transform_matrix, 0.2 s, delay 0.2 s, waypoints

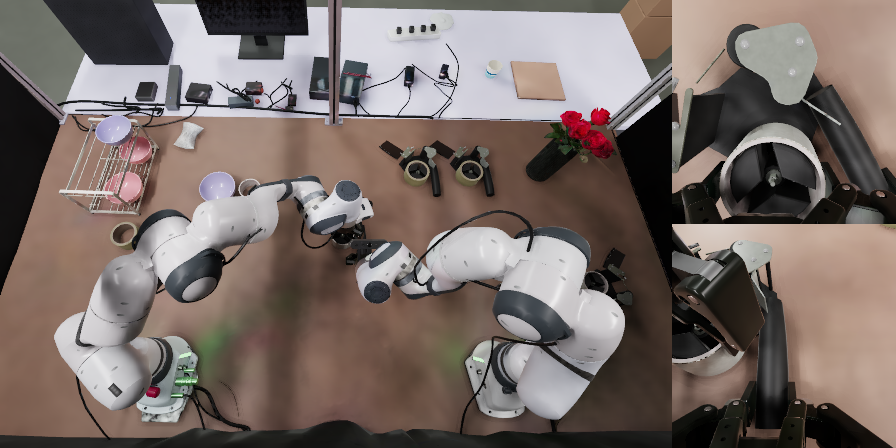R 362 -105 24, 56 2 -83, 2 -100 0, 32. L 430 -30 33, -1 0 -100, -45 -89 0, 85. Camera 3 3 1182, 38 -1 -92, 1 -100 1
right matrix: 0.829 0.020 0.559 0.362 0.014 -1.000 0.015 -0.105 0.560 -0.005 -0.829 0.024; gripper: 0.032
left matrix: 0.892 -0.452 -0.005 0.430 -0.452 -0.892 0.003 -0.030 -0.006 0.000 -1.000 0.033; gripper: 0.085

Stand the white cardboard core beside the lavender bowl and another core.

right matrix: 0.828 0.020 0.561 0.363 0.015 -1.000 0.014 -0.105 0.561 -0.003 -0.828 0.024; gripper: 0.000
left matrix: 0.892 -0.452 -0.003 0.428 -0.452 -0.892 0.006 -0.030 -0.005 -0.004 -1.000 0.036; gripper: 0.045
